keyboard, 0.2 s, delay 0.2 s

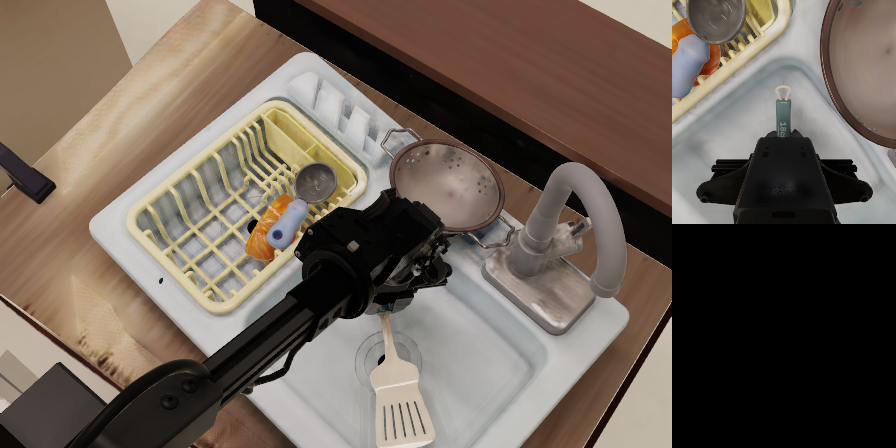R 39 673 257, -4 100 9, 99 3 15, 12. Camera 746, 0 90 44, 100 0 0

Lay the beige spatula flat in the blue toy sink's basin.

> d1 f8 s1 k1 x12
